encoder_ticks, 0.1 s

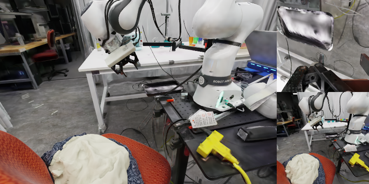R joints -84 10 65 -139 -37 115 93, 210 332 158, 26 -45 -85, -1 88 -47, 68. Camera -476 411 408, 87 -14 -48, -19 -98 -5
1092,2167,2786,466,1626,3359,3109,68

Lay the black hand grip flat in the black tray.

1096,2169,2790,463,1628,3362,3112,68
